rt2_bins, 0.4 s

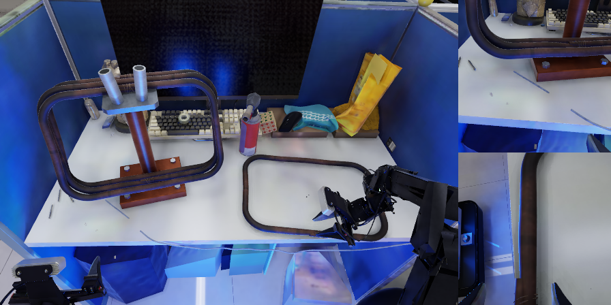R 347 -300 50, 5 72 -69, 98 -16 -10, 45. L 247 292 138, 97 -2 -25, 0 -100 5, 88. Camera -3 2 719, 69 -8 -72, -8 -100 4

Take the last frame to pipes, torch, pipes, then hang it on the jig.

0 127 121 106 130 133 128 122 128 128 128 128 128 128 0
